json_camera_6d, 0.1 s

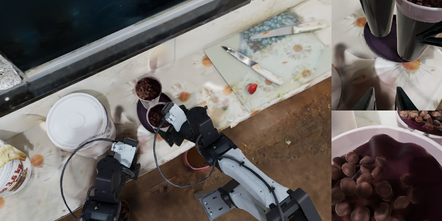R -5 35 876, -71 -26 66, 55 -79 28, 80. L -107 120 832, 25 -56 79, 95 29 -9, 22. Camera 957, 0 -31 -95
{"right": {"position": [-0.005, 0.035, 0.876], "rotation": [-0.443, -0.559, -0.700, 0.547, -0.788, 0.283], "gripper": 0.080}, "left": {"position": [-0.107, 0.120, 0.832], "rotation": [0.176, -0.779, -0.602, 0.953, 0.287, -0.093], "gripper": 0.022}}

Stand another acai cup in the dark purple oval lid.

{"right": {"position": [-0.003, 0.028, 0.879], "rotation": [-0.443, -0.558, -0.702, 0.583, -0.774, 0.248], "gripper": 0.074}, "left": {"position": [-0.107, 0.120, 0.832], "rotation": [0.177, -0.779, -0.602, 0.954, 0.287, -0.091], "gripper": 0.021}}
